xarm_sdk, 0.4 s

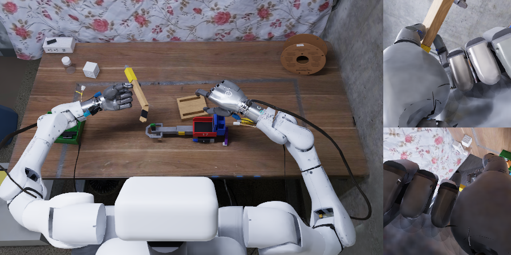R 480 -73 307, 46 48 -75, -61 -44 -66, 43, tips -58 -136 236, -54 -189 236, -23 -145 131, -4 -146 130, 13 -153 123. L 529 169 325, -27 -71 65, 37 -70 -61, 14, tips -56 161 215, -58 184 215, -29 158 121, -10 158 117, 5 162 110. Camera -166 -42 1252, 50 1 -87, 1 -100 0
right.set_servo_cartesian([479.7, -72.7, 306.6, -138.5, 4.9, -49.4])
right.set_gripper_position(389)
right.move_thumb(-57.6, -136.1, 236.3)
right.move_index(-54.3, -189.0, 236.3)
right.move_middle(-23.5, -145.0, 131.4)
right.move_ring(-3.5, -146.0, 130.1)
right.move_little(12.9, -153.0, 123.2)
left.set_servo_cartesian([529.3, 169.3, 325.0, -43.4, 27.1, -175.0])
left.set_gripper_position(128)
left.move_thumb(-55.5, 160.5, 214.9)
left.move_index(-57.6, 184.1, 214.8)
left.move_middle(-28.5, 157.9, 121.0)
left.move_ring(-10.3, 158.1, 117.3)
left.move_little(4.6, 162.3, 110.1)

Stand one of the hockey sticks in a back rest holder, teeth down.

right.set_servo_cartesian([454.7, -82.2, 308.7, -135.6, 22.4, -47.9])
right.set_gripper_position(460)
right.move_thumb(-58.3, -134.7, 236.4)
right.move_index(-55.1, -190.7, 236.5)
right.move_little(12.9, -153.2, 123.1)
left.set_servo_cartesian([506.3, 146.2, 318.1, -32.2, 13.8, -167.9])
left.set_gripper_position(0)
left.move_thumb(-55.6, 160.3, 215.0)
left.move_index(-57.5, 184.0, 214.8)
left.move_ring(-10.3, 158.2, 117.2)
